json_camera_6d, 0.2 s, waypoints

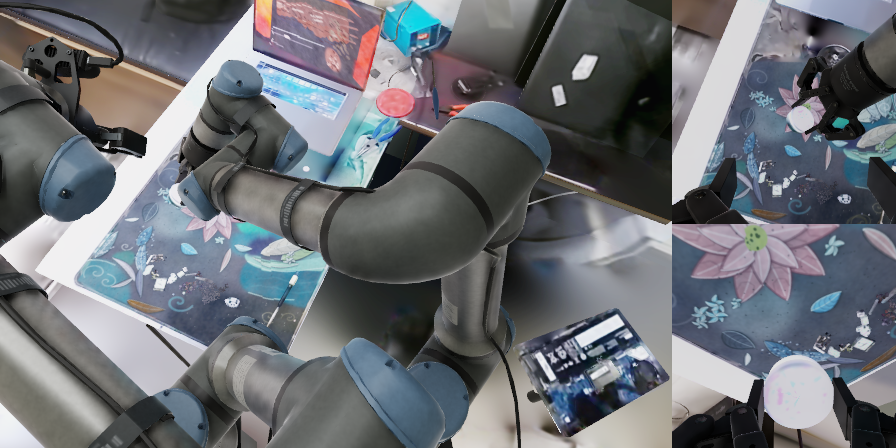R -314 -67 977, -51 56 66, 35 83 -43, 48. L -345 -115 729, 2 5 100, 100 9 -3, 87. Camera 1000, 5 -48 -87
{"right": {"position": [-0.314, -0.067, 0.977], "rotation": [0.785, -0.011, 0.619, 0.352, 0.830, -0.432], "gripper": 0.048}, "left": {"position": [-0.345, -0.115, 0.729], "rotation": [0.095, -0.994, 0.050, 0.995, 0.093, -0.026], "gripper": 0.087}}

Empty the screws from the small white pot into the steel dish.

{"right": {"position": [-0.314, -0.067, 0.977], "rotation": [0.785, -0.010, 0.619, 0.352, 0.830, -0.433], "gripper": 0.008}, "left": {"position": [-0.352, -0.110, 0.769], "rotation": [0.240, -0.969, 0.051, 0.960, 0.229, -0.164], "gripper": 0.087}}
